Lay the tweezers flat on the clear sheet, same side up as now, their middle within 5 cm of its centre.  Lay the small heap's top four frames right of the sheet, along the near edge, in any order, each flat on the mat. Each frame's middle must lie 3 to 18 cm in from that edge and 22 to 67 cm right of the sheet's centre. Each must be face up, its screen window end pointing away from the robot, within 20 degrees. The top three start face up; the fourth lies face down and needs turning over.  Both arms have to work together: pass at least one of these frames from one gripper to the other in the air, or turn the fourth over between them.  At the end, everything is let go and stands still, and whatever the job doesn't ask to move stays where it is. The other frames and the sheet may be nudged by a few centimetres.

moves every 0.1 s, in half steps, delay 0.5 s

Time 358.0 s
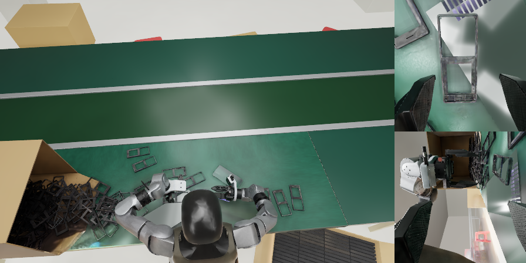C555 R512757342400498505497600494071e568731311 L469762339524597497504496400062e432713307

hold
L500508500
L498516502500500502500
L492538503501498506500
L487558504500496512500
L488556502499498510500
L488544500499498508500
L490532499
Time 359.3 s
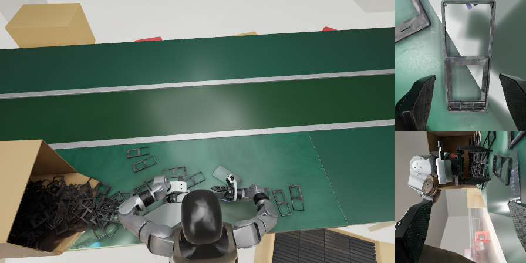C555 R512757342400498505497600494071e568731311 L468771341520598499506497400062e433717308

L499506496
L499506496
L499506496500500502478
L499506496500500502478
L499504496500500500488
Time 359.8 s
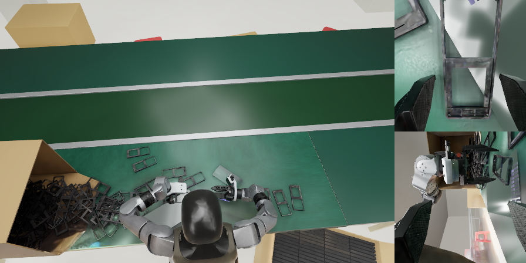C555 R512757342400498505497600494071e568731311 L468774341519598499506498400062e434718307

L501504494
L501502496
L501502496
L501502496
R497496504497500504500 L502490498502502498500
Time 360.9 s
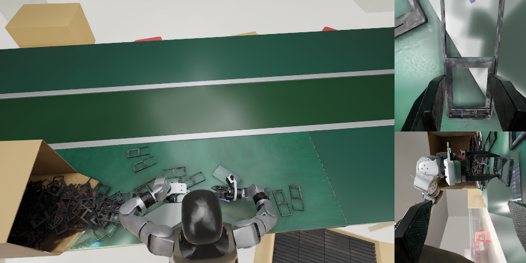C555 R512756343400496506496600494071e567731311 L468774341519598500505499400040e433718306

R499504496 L569458528587538472500
R499502496 L572458531593540471500
L575458527593540471500e499532455
L572464521591542473500e507540467
L566466520591540473500
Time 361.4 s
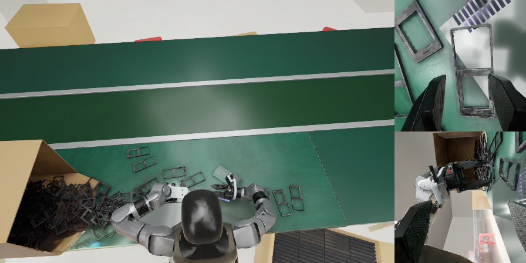C555 R512755344400493507493599493071e566731312 L474765341531592524494527404040e429716300

L562466519588538477500
L558480507578536479500
L540490500555528486500
L524496500536518491500
L510498498515510496500
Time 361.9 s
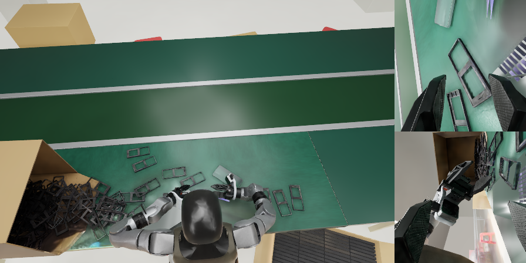C555 R511755343400493506493599492071e566731312 L488759347560552561485582445040e428722290

L507498497507504497500
L502498498
hold
hold
L502498498
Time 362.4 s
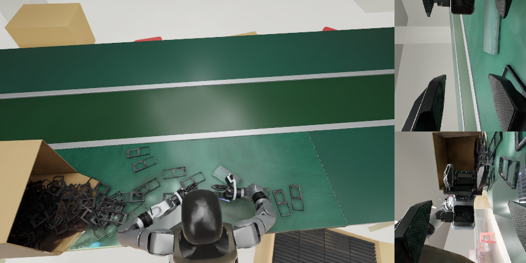C555 R511755343400493506493599492071e566731312 L498755349577514562491599490040e432730291

L502498498
hold
hold
L498498500496498501500
L494500499492496503500
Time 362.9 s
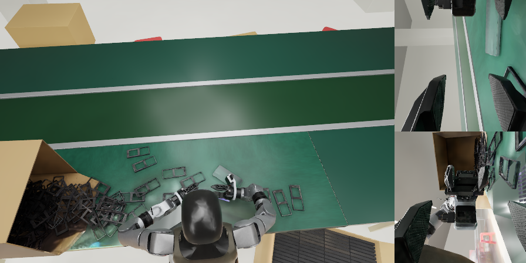C555 R511755343400493506493599492071e566731312 L498755349578512561491599492040e433730292

L479506495470488510523
L462510494451478515523
L451510491430470520512
L447510488420466521500
L442514485414462522500
L442516483414462524500
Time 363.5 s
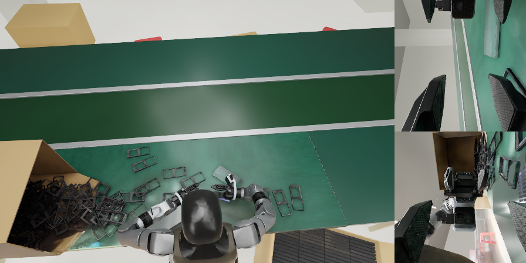C555 R511755343400493506493599492071e566731312 L498755348577516561490599488045e432729291

L438518481411460525500
L434520478411460527500e513492550
L433520476411460525500e520492558
L431520478411458525500
L436518482426462523500
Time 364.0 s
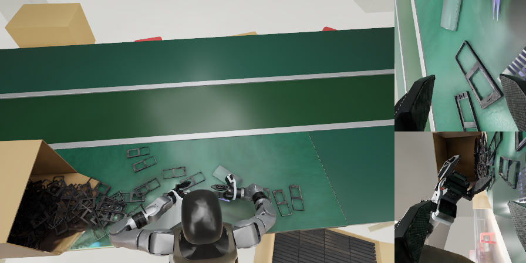C555 R511755343400493506493599492071e566731312 L487758346556560557483576437062e428721291

L448518480437468519500
L464514485460480512500
L479506495479488507500
L490502499492494503500
L495498503
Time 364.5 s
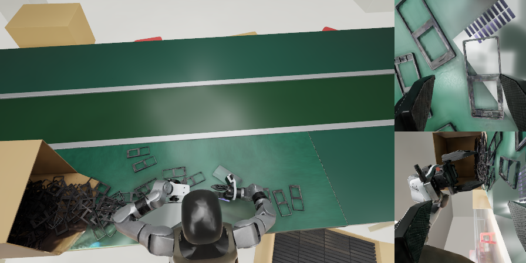C555 R511755343400493506493599492071e566731312 L474760343530594519495521402062e431718302

L497498504
L497498506
L497498506
L497498504
hold
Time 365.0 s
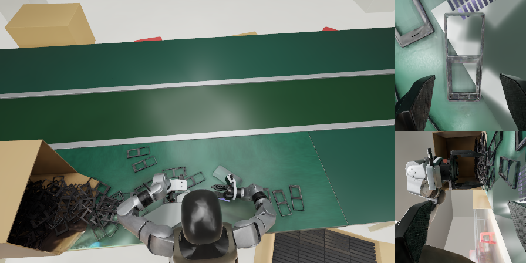C555 R511755343400493506493599492071e566731312 L469762340522598499505498400062e433716307

hold
hold
hold
hold
L498506500
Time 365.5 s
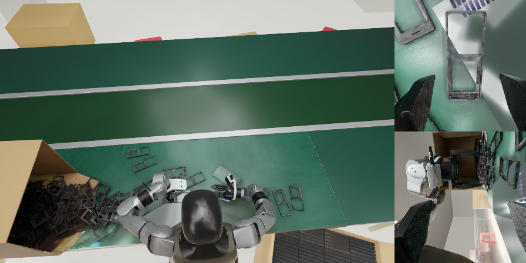C555 R511755343400493506493599492071e566731312 L469762341522598499506497400062e433716307

L496514499499500504500
L490538501500500512500
L484560498499500520500
L482558499499500520500
L482548499500500516500
L488536500501500508500
L494530499
L498522498
L498516500
L498512500
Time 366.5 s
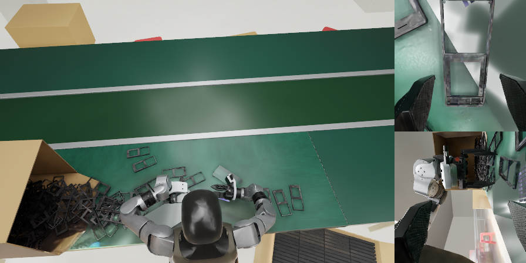C555 R511755343400493506493599492071e566731312 L467770341514599498506497400062e435719308

L498508498
L500506498
L500504498
L500504498
L498504498
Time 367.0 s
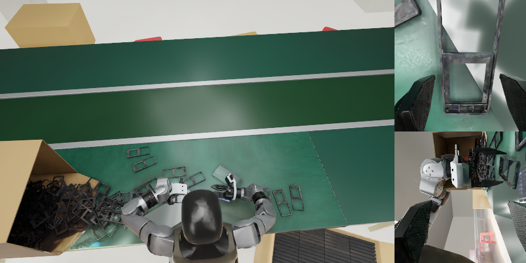C555 R511755343400493506493599492071e566731312 L466775341512599498507497400062e435721308

hold
hold
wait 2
L502500498500500500477
L500500498500500500477
L500500500500500500488
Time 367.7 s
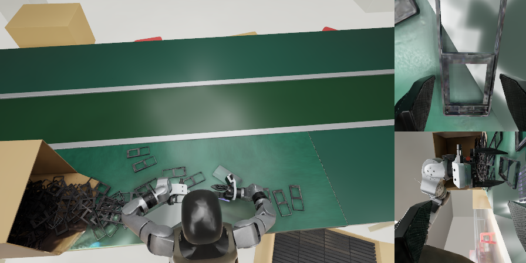C555 R511755343400493506493599492071e566731312 L466776341511599498506497400062e435721308

L500500500500500500490
L500500500498500500490
L500500500498500500490
hold
hold
R507502507499506504500 L504490501504502499490
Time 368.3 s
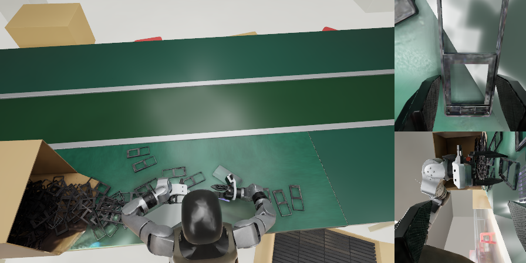C555 R511755343400493506493599492071e566731312 L466776340511599498506497400051e435721308

R512502512499512508500 L506478503508504497490
R512504512499512508500 L517448507521512493490
R509504507499508506500 L525424512532516489490
R503502505 L542430518547526481490
R502504500 L554446520558532476490
L567460524571540472490
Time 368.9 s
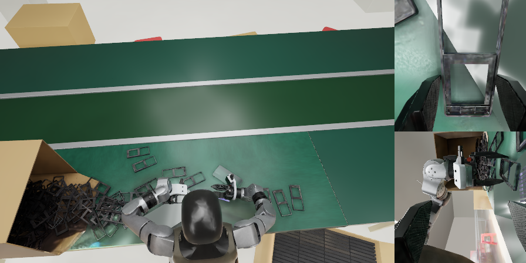C555 R512755344401492508491599492071e566732312 L466775340511599498505498400051e435721307

L572458533581544470490
L576460533586548468490
L578458534588548468490
L578460530588548468490
L573466523585548470490
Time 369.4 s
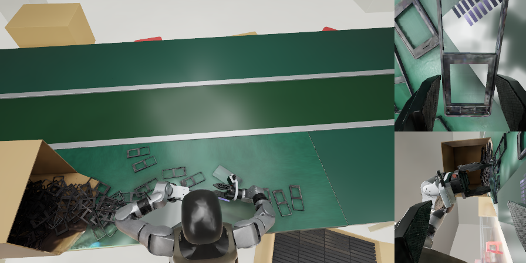C555 R513755345402488513486599491071e566732311 L473765342524594523491526404051e431719302

L571474515579548471490
L565478510573544474490e529544510
L546488503551532483490e527536512
L528494500534522489490
L510496501517510494490
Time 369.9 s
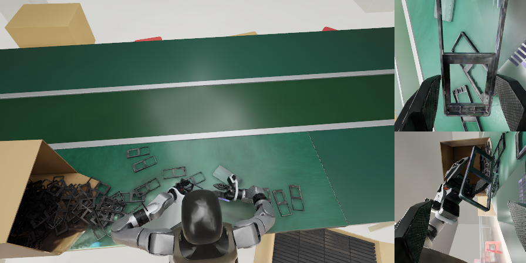C555 R513756345401488513487599491071e566732311 L488758350557556560479581445051e429723292

L506496499507506497490
L503500494
L505498495
L503498496
hold
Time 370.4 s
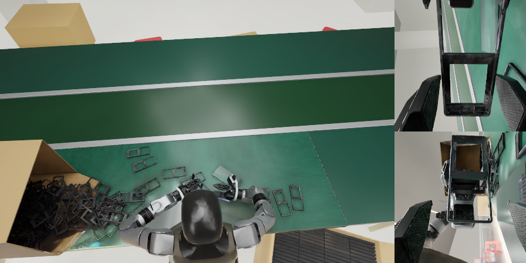C555 R513756345401488513487599491071e566732311 L499754353578519559484598489051e433730294

L503498496
hold
hold
hold
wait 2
R496498501
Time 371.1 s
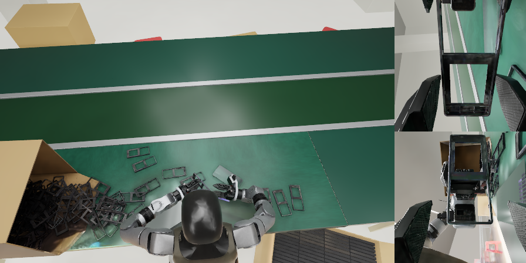C555 R513756345401488513487599491071e566732311 L500754353579518558484598491051e434730295

R492498503
R475496504
R462490509
R454486509501504504500
R456488510
R469488507
R483490506
R493492503
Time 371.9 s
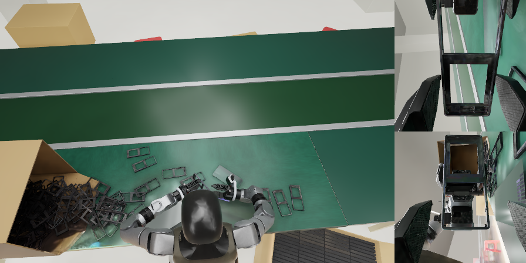C555 R511756345401490512489599491071e565733311 L500754353580518558485598491051e434730295

R498494502
R500496502500502502468
R500496502500502502468
R500496502500502502481
R500496502500500502489
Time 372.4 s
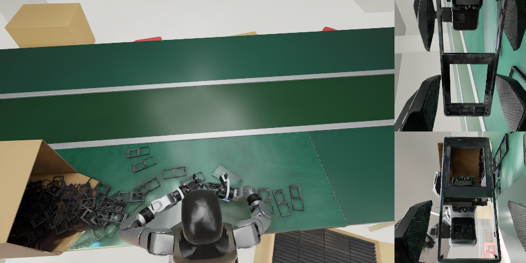C555 R503755346401489513488599492071e563735311 L500754353580518558485598491051e434730295

R500496502500500502489
R500496500500500502489e494506497
R500496502e494506497 L500500502500498500514
R502496502 L500500500500500500513
L500502500500500500508
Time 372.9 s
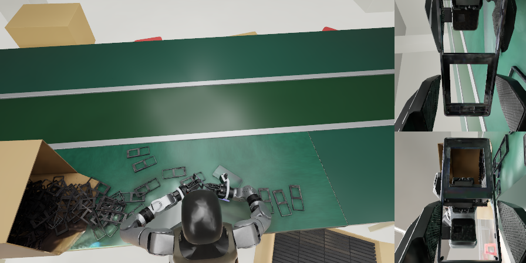C555 R503755346402489514488599492051e563735311 L500754353580518558485598491051e434730295

R500506498
R498506498
R498504498
L488498496
R500502498 L477496493
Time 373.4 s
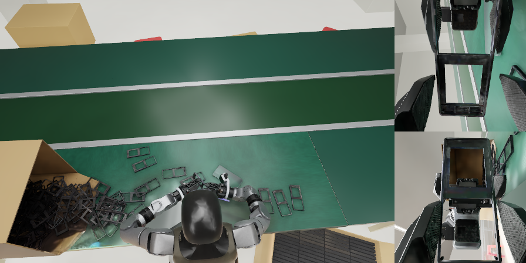C555 R503754347402487514485599492051e562736310 L500754353580517558485598491062e434730295

R517506494506504487490 L468494487488500500500
R534508491510508475490 L464492483478500501500
R561510485521516453490 L496498483451502503500
R579506485531520438490 L528506486429504504500
R591504483539522427490e557476399 L552510488412504505500
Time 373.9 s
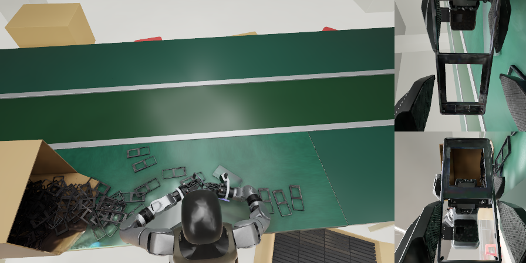C555 R503754347402488514487599492051e563736309 L499755352579518558484598491062e433730294

R595500488544522424490e541474401 L557518484404502508500
R605504489547524418490 L556524480400502509500
R613508490545524412490 L552526479397502511500
R610508492547524414490 L547528483397500513465e569514569
R612508492547524412490 L545528484397500513465e581512567
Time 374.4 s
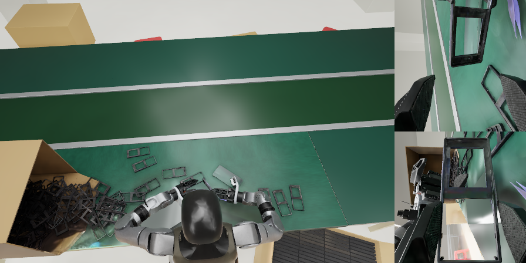C555 R516760342405520523521598502051e573732297 L497755350579539548479590462062e431725296

R614508493545526412490 L538520491411498511479
R614506493545524412490 L526514500426498511500
R602502495540520423490 L514508500452498507500
R588502493532516432490 L506506499473498504500
R553502494521510457490e475500466 L500500500490498502500
